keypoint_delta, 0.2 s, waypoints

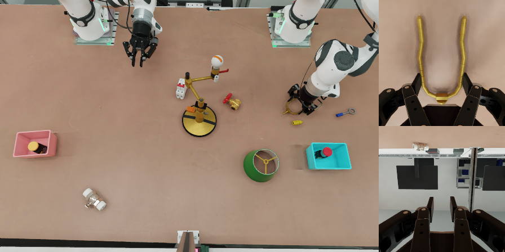R -214 814 565, -7 12 -99, 100 0 -7, 29. L 493 1019 464, -5 100 -3, 53 0 -85, 73. Camera 1027, 0 94 34, 100 0 0

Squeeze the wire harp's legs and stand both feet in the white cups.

R500500500495500500504500499 L500500500479500534521500466
